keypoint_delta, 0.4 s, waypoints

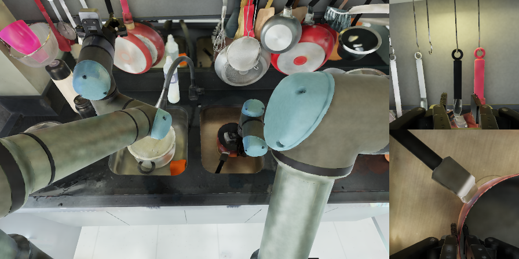R 214 865 439, 1 100 -5, -23 6 97, 9. L -274 332 632, -15 4 99, 99 6 15, 36. Camera 922, 0 83 55, 100 0 0

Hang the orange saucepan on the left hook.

R500500500498501508502500491 L500500500496500499505500501
